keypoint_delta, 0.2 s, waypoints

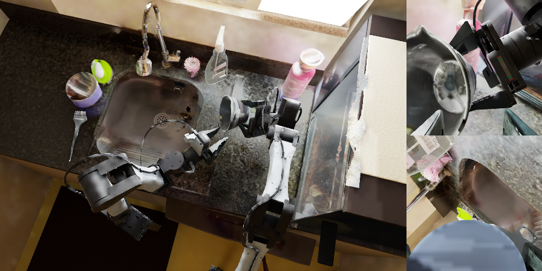R 137 981 424, -62 53 58, -11 67 -73, 79. L 54 943 329, 79 -5 61, 60 -14 -79, 42. Camera 1118, 0 94 33, 100 0 0

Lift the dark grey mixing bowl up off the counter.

R506522508476480486462464487 L501500500501500498495501504
